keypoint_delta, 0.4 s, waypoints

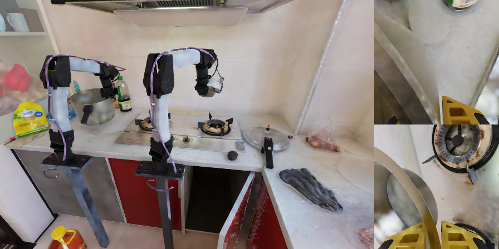R 94 286 884, 16 85 50, -28 52 -81, 8. L -494 384 1035, -12 91 39, 96 1 27, 5. Camera 542, 0 48 88, 100 0 0

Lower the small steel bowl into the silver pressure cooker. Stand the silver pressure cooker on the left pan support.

R495493498501501496506494509 L551452464515508481524505501
